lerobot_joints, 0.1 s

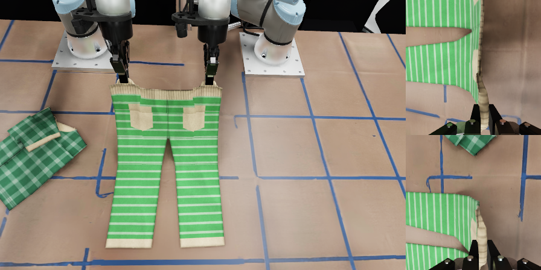R joints 107 -113 132 -131 -97 106, 347 -158 229, 36 1 -93, -93 0 -36, 12. L joints -120 -77 -125 -49 101 61, 348 77 231, 36 0 -93, -93 -1 -36, 12. Camera 860 6 810, -50 7 -86, 3 100 7
{"right_j1.pos": 107.5, "right_j2.pos": -112.5, "right_j3.pos": 132.1, "right_j4.pos": -130.6, "right_j5.pos": -96.5, "right_j6.pos": 105.9, "right_grip.pos": 13, "left_j1.pos": -120.4, "left_j2.pos": -77.5, "left_j3.pos": -124.7, "left_j4.pos": -49.1, "left_j5.pos": 101.1, "left_j6.pos": 61.1, "left_grip.pos": 13}

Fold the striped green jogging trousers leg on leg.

{"right_j1.pos": 108.2, "right_j2.pos": -113.5, "right_j3.pos": 134.6, "right_j4.pos": -130.5, "right_j5.pos": -96.3, "right_j6.pos": 106.8, "right_grip.pos": 0, "left_j1.pos": -121.5, "left_j2.pos": -77.0, "left_j3.pos": -126.9, "left_j4.pos": -49.3, "left_j5.pos": 100.5, "left_j6.pos": 59.8, "left_grip.pos": 0}
